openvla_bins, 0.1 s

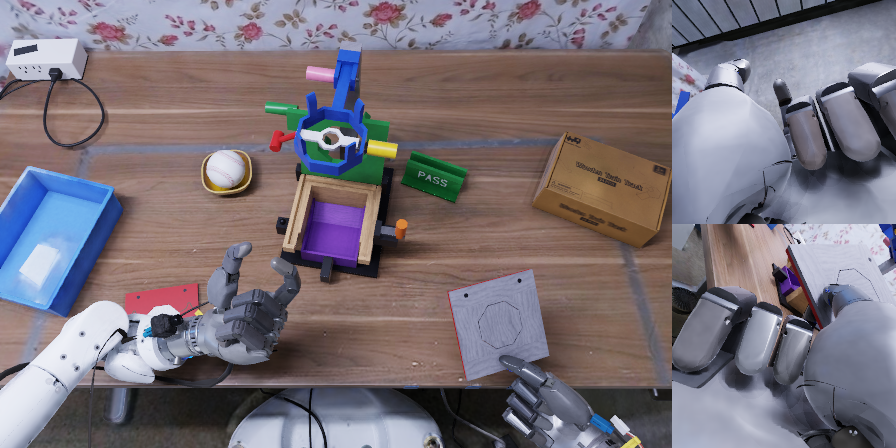R 228 181 714, -81 -59 -5, 17 -15 -97, 5, tips -41 -153 229, -40 -166 229, -19 -143 134, -1 -140 129, 18 -149 122. L -88 39 603, 11 -68 -73, 87 42 -26, 30, tips -59 146 226, -58 183 226, -29 149 127, -8 150 123, 8 157 114. Camera 863, -1 -46 -89

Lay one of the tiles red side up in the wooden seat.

124 125 124 135 124 124 0 128 128 128 128 128 128 128 128 128 128 128 128 128 128 128 134 134 120 126 133 135 85 128 128 128 128 128 128 128 128 128 128 128 128 128 128 128
